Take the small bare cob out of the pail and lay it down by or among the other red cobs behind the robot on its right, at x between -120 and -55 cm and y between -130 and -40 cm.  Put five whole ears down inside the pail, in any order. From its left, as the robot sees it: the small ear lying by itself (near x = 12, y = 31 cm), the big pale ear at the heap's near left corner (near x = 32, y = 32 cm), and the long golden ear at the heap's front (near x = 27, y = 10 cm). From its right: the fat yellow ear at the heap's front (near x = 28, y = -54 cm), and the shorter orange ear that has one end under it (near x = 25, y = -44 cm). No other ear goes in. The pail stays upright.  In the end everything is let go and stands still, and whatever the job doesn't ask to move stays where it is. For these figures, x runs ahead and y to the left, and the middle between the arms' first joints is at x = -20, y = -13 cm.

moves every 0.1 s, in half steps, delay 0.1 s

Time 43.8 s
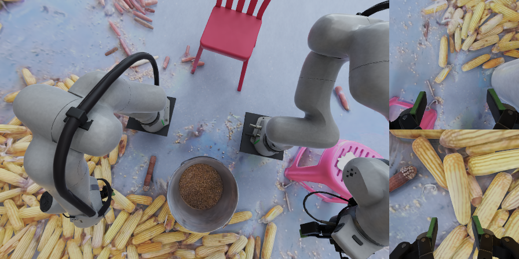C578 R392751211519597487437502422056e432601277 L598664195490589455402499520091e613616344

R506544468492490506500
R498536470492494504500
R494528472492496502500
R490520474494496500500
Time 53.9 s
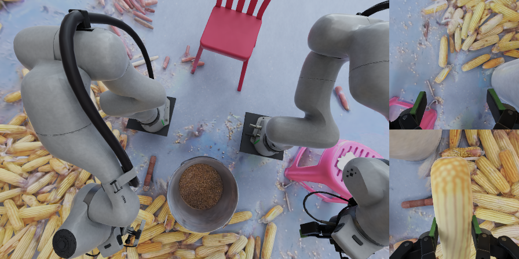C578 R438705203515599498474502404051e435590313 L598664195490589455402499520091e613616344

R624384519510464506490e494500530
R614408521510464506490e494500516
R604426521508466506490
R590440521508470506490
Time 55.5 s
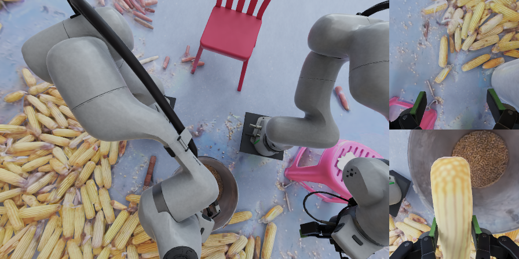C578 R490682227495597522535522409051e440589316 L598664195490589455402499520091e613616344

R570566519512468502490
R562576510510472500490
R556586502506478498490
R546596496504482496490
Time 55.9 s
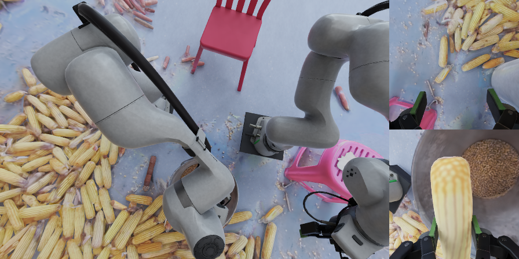C578 R499692233487595527547530417051e445590310 L598664195490589455402499520091e613616344

R536602496502486494490
R528604498502488494490
R524606498502492494490
R522604498500492494490
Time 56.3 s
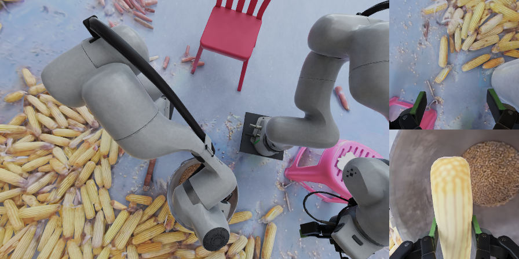C578 R502705233485595528550531419051e450591305 L598664195490589455402499520091e613616344

R522604498500494492490
R522606498500494492490
R522606500500494492490
R522606500502494492490
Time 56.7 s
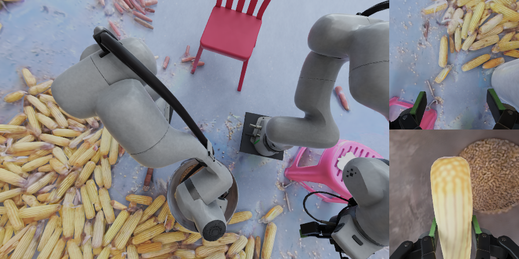C578 R502721233485595527550531419051e455593298 L598664195490589455402499520091e613616344

R522606500502496492490
R524606500502496492490
R524606500502496492490
R524608500502496492490
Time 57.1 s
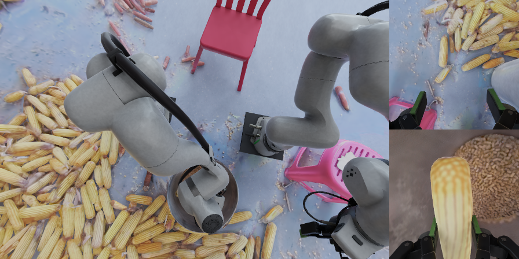C578 R501734232484595527551531420051e459596292 L598664195490589455402499520091e613616344

R524608502502498492490e558542446
R524610502502498492490e560546446
R522608502502498492490
R520602500502498492490
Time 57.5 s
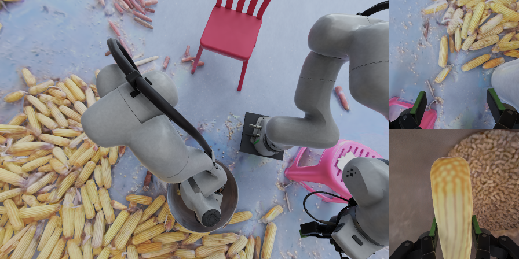C578 R502750233484595527551531420051e466601284 L598664195490589455402499520091e613616344

R516592496502498492490
R516578492502500492490
R518556490500500492490
R520546490500500492490
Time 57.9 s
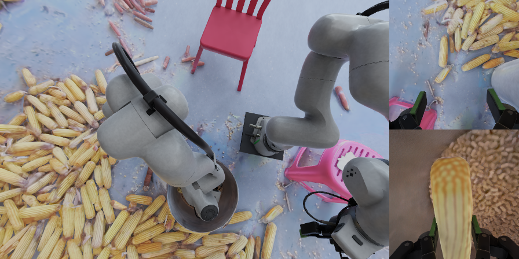C578 R501762234484595527552531420051e472607278 L598664195490589455402499520091e613616344

R518538490500500492490
R518536492502500492490
R518534492502498492490
R516534492502498492490
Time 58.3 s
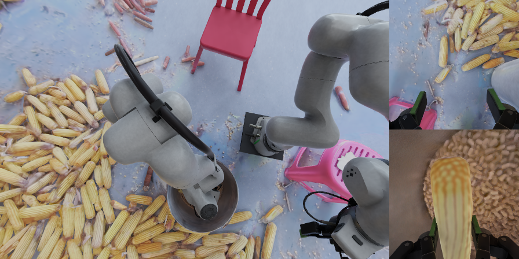C578 R501767233484595527552531420051e474610275 L598664195490589455402499520091e613616344

R516534492502500492490
R516534494502500492490
R516532494500500492490
R514526494500500492490
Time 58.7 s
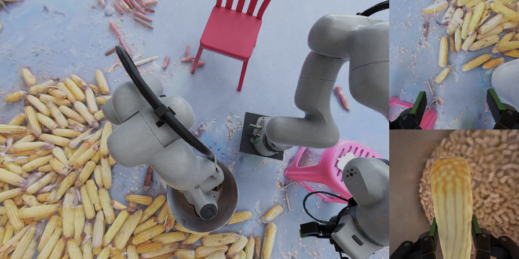C578 R501770233484595527552531420051e475611274 L598664195490589455402499520091e613616344

R514522494502500492490
R514516494502500492490
R514514494502500492490
R514512494502500492490
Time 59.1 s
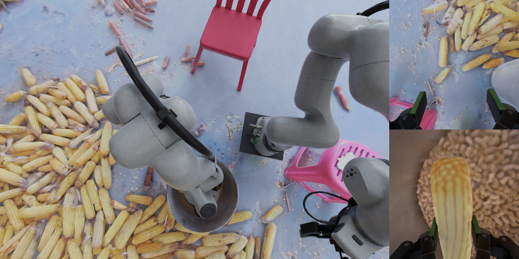C578 R501772233484595527552531420051e476613273 L598664195490589455402499520091e613616344

R514512494502500492490
R514512494
R512510496
R510508496
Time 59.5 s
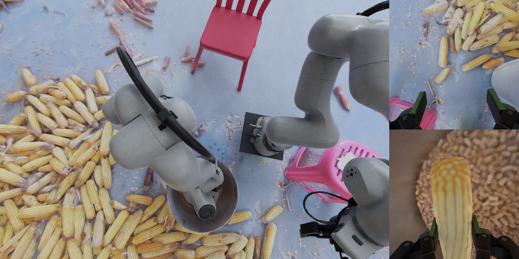C578 R502772233487595528553531421051e476613272 L598664195490589455402499520091e613616344

R510506496
R510504496
R510504496
R510504498
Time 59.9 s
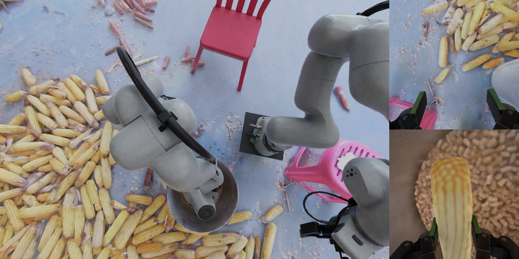C578 R502773233487595528553531421051e476613272 L598664195490589455402499520091e613616344

R508504498
R506504498
R506504498
R506504498
R506504498
R506504498
R506504498
R506504498
R506504498
R506504498
R506504498498500500515
R506504498498500500515
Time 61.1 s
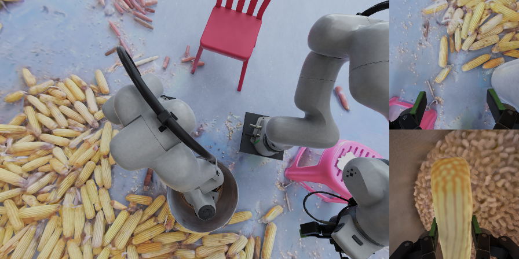C578 R502773233488595528553530421051e476614272 L598664195490589455402499520091e613616344

R506504498498500500515
R502502502500500502509
R492474508
R490446508
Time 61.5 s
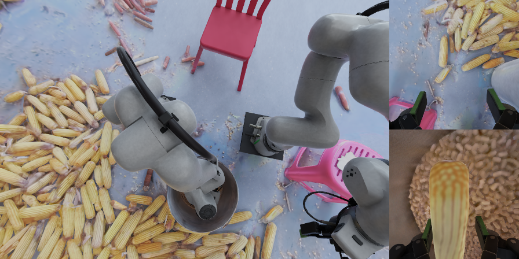C578 R504773232489596527554529421066e476614272 L598664195490589455402499520091e613616344

R490418508
R488392508
R484358510
R478336516
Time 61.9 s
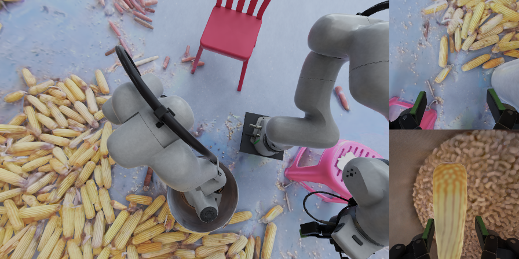C578 R506767230490596527554528421066e474610275 L598664195490589455402499520091e613616344

R474318520500500506500
R470358524500500508500
R466358530500500508500
R462356532500500510500
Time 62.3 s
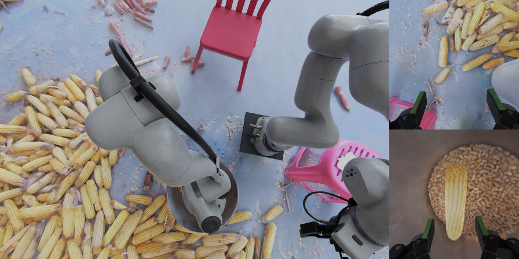C578 R508746229492596528555528421066e466601284 L598664195490589455402499520091e613616344

R460340530500502512500
R462324526498502510500
R464364522498502510500
R464364520496502510500
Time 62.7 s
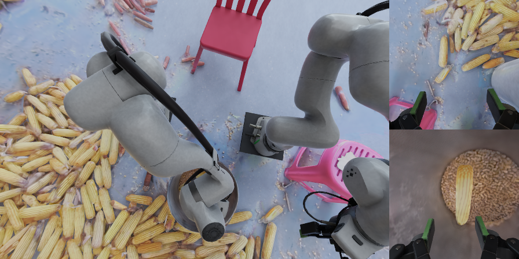C578 R507726230491596528555528421066e458595294 L598664195490589455402499520091e613616344

R452364516496506510500
R442350510496510512500
R410350497494520510500
R384358487490528510500
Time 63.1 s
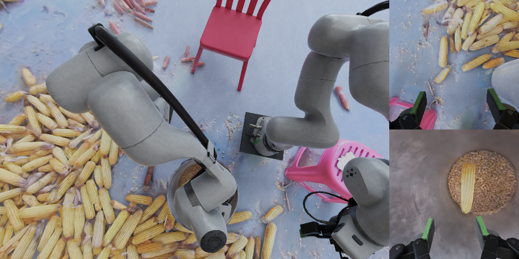C578 R505707230492596528553528420066e451592303 L598664195490589455402499520091e613616344

R396402493492524510500
R392438495492524510500
R392464497494526510500
R384478495494530510500
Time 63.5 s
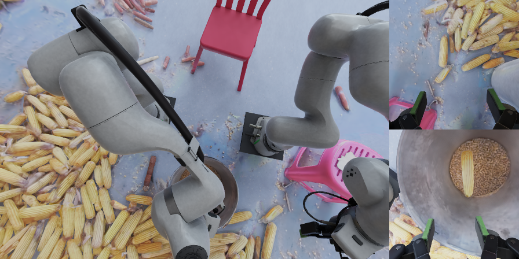C578 R494691225495597524544524413066e443590310 L598664195490589455402499520091e613616344

R376488495492532510500
R372494497492532510500
R374498497490532508500
R380508497490532508500
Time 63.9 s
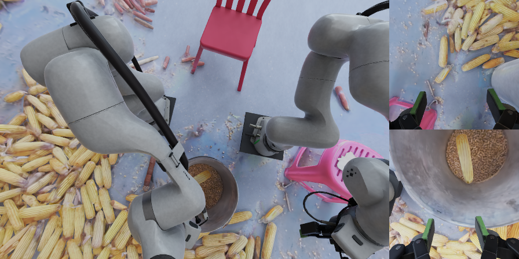C578 R482690221497597523533522408066e440590312 L598664195490589455402499520091e613616344

R382516495488532506500
R384520497488532506500e454502538
R388530497490532506500e458502534
R392536499490530506500
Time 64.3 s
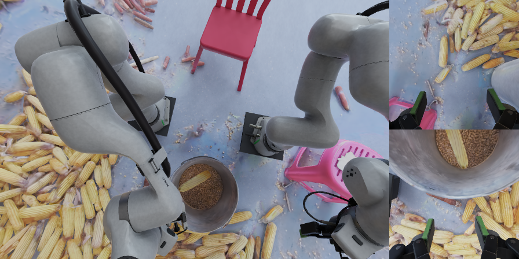C578 R465691216500598518517518403066e436590315 L598664195490589455402499520091e613616344

R402542501490528506500
R408552503492526506500
R412560503492524506500
R412566503494522506500
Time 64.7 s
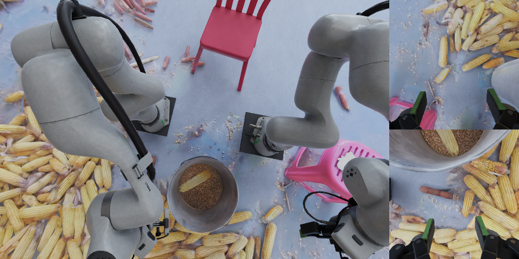C578 R453697212502599513504513401066e434590315 L598664195490589455402499520091e613616344

R418576501496520506500
R424584501498518508500
R428588501498516508500
R436594504498512506500
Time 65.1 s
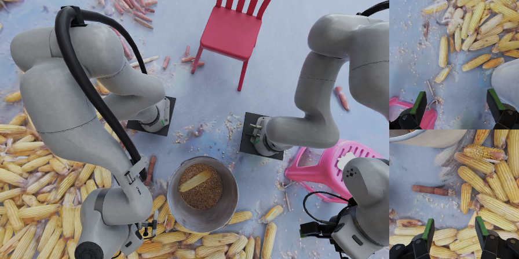C578 R442707209503599509494510401066e434590311 L598664195490589455402499520091e613616344

R442596506500510504500
R448596508500508504500
R458598510
R462600510
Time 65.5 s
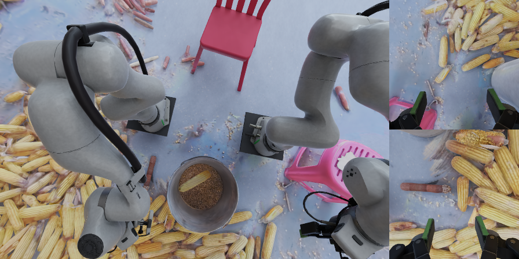C578 R435720207501600507488507401066e437591303 L598664195490589455402499520091e613616344

R466602510502502500500
R466604510
R466604510502502500500
R466602510
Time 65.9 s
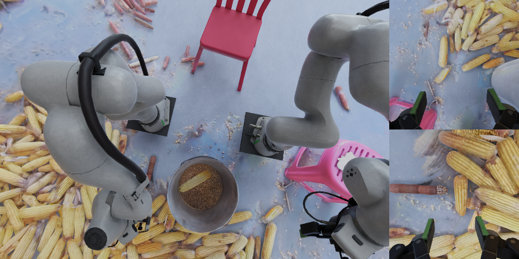C578 R430734206501600507486507401066e441594292 L598664195490589455402499520091e613616344

R468602510502502500500
R470600508
R472594504502502500500
R478568502
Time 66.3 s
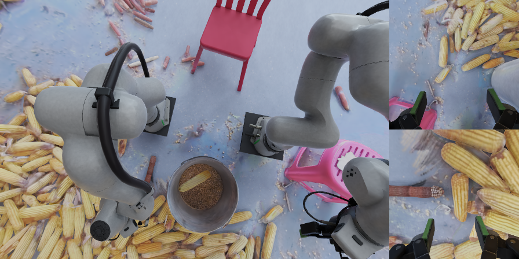C578 R426749206502600506485506401066e446599280 L598664195490589455402499520091e613616344

R480558500
R484548498
R486544500
R486540502
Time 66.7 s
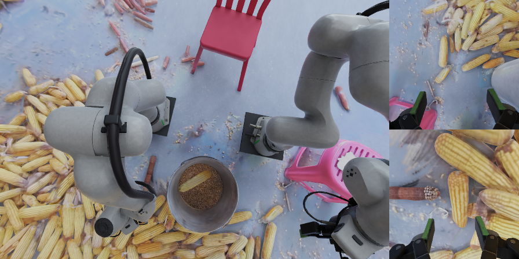C578 R424759206501600507484507402066e448605271 L598664195490589455402499520091e613616344

R488534502
R490526502
R494520502500500498500
R494516504
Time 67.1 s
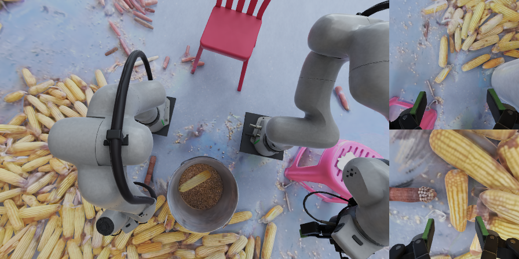C578 R422764205501600507484507402066e448608266 L598664195490589455402499520091e613616344

R496514506
R494512506e502508490
R494512506e502508492
R496508506
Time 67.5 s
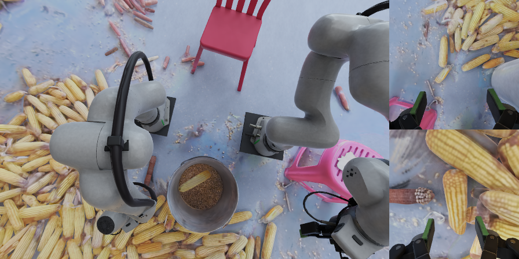C578 R421767205501600506483506402066e448610264 L598664195490589455402499520091e613616344

R498502506
R500498508
R500496508
R500494508
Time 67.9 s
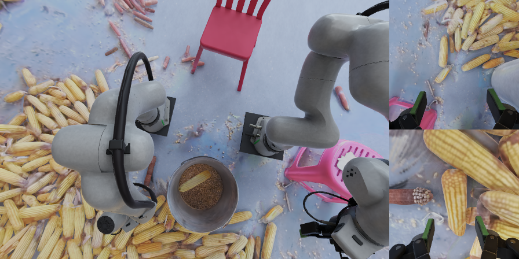C578 R421769204501600506483507402066e448611263 L598664195490589455402499520091e613616344

R500494508
R500494508
R500494508
R500494508
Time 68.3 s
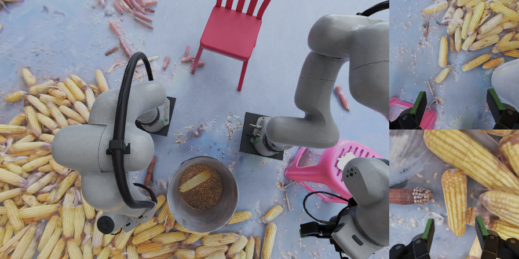C578 R421769204501600506484507402065e448611263 L598664195490589455402499520091e613616344

R500494508
R502494508
R504494508
R504494506
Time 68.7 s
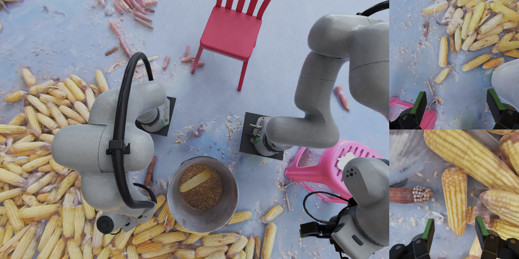C578 R420769205501600507484507402065e448611263 L598664195490589455402499520091e613616344

R506494504
R506494502
R504496502
R504496502
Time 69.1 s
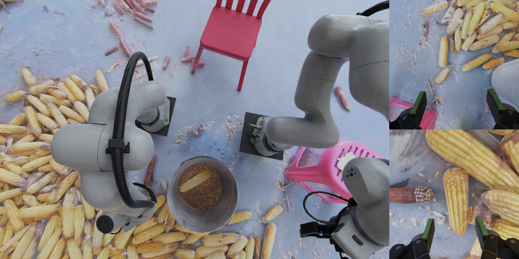C578 R421768205502600507484507402065e448611263 L598664195490589455402499520091e613616344

hold
hold
hold
hold
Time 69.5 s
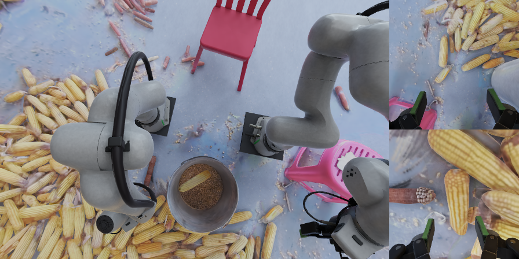C578 R421768206502600507484507402065e448610264 L598664195490589455402499520091e613616344

hold
R498512498490500502494
R498522496480500504494
R498530494472498506495
R496534496472498506500
R490536496472498506500
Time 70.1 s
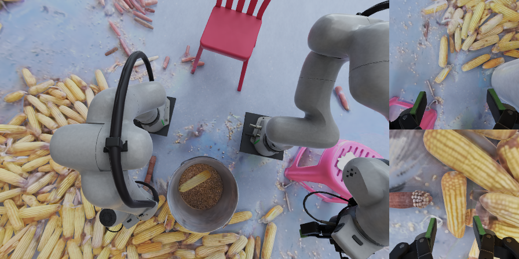C578 R422769205501600500484500401059e447611263 L598664195490589455402499520091e613616344

R486538494472498506500
R486548494476498506500
R488558494480498504500
R492564492484500502500
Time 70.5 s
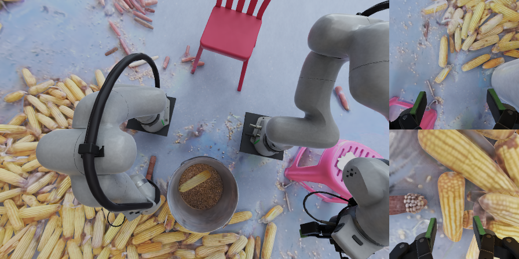C578 R421773205498599484486484402059e435614260 L598664195490589455402499520091e613616344

R498564490486500502500
R504558486488500500500
R508550482490500498500
R510542478492500498500
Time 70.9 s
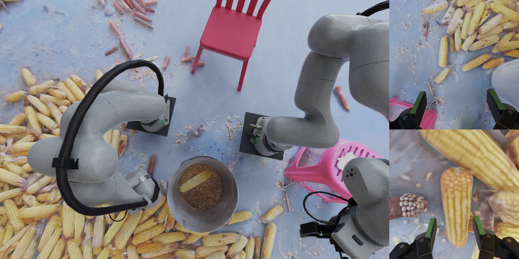C578 R419779207496598479487479403059e423620256 L598664195490589455402499520091e613616344

R508538474492500498500
R508534472492502498500
R508534474492502496500
R508532474492502496500
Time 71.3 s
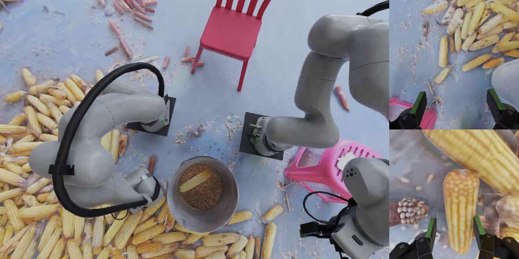C578 R420783207495597478488478403059e419625254 L598664195490589455402499520091e613616344

R508530478492502496500
R508526482494504496500
R510524484496504496500e484528488
R510522486496504494500
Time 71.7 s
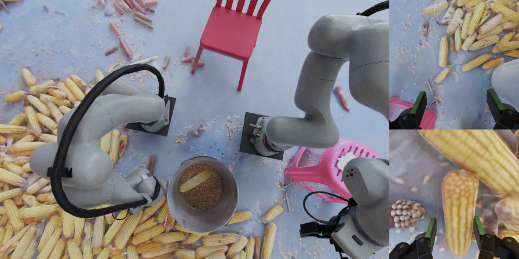C578 R419784206495597476489476404059e417627253 L598664195490589455402499520091e613616344

R510522486496504494500
R508518488496504496500
R504514490e494514492
R504506492
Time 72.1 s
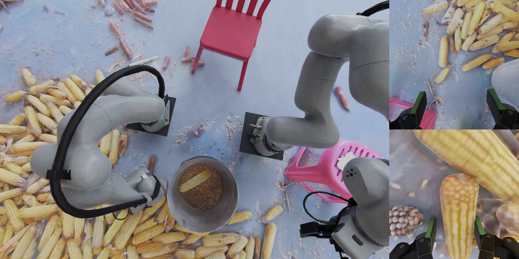C578 R420786205497597475488475404059e416629252 L598664195490589455402499520091e613616344

R502498494
R500500500
hold
hold
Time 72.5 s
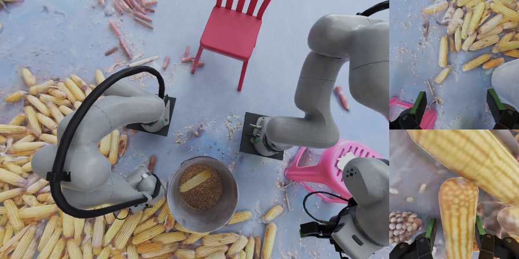C578 R421787204497597475487475404059e415631252 L598664195490589455402499520091e613616344

hold
hold
R500500502500500500460
R500500502500500500460
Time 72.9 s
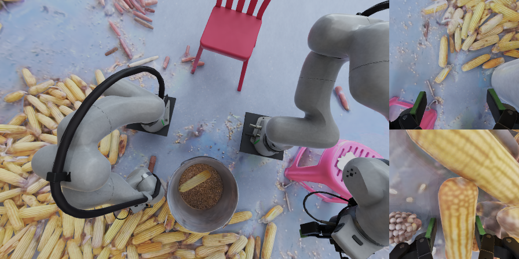C578 R421787204497597474487474404058e415631252 L598664195490589455402499520091e613616344

R500498502502500500460
R502496508502500498460
R502496508502500498460
R502496508502500498460
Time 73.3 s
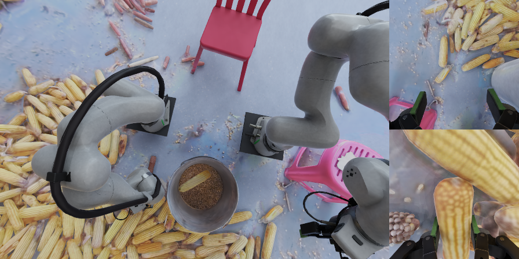C578 R421787204496596474487473404047e415630252 L598664195490589455402499520091e613616344

R502468514504500498490
R504440522506500498490e540426538
R504428524514500496490e576402547
R502416524522500496490
R500408518526498498490
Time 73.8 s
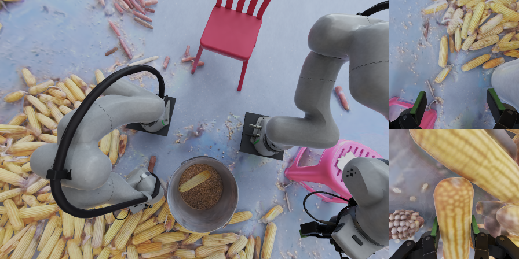C578 R421786206499597478486478404047e419627253 L598664195490589455402499520091e613616344

R506404512526498498490
R514406510524500496490
R518414508524502494490
R518424506524504494490e590444555
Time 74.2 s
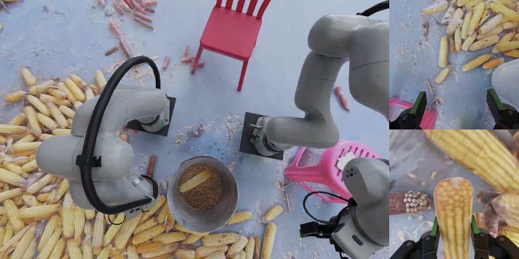C578 R420778208499600492488492401047e435616258 L598664195490589455402499520091e613616344

R514430504524502494490e566456549
R512440500520502494490
R512448496514502494490
R512458496508502496490
